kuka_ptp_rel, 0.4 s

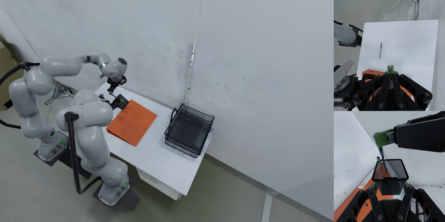R joints 9 7 38 -142 -108 129 82, 480 6 174, 89 -9 -46, 36 -50 79, 77. L joints -28 22 1 -97 12 94 -126, 506 115 214, -27 39 -88, 96 17 -22, 5. Camera -92 -736 1238, 52 28 -81, 48 -88 0

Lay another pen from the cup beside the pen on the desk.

R: GRIP(37.6)
L: PTP_REL {A1 0.01, A2 -0.05, A3 0.00, A4 -0.04, A5 0.00, A6 0.00, A7 0.00}
L: GRIP(0.4)
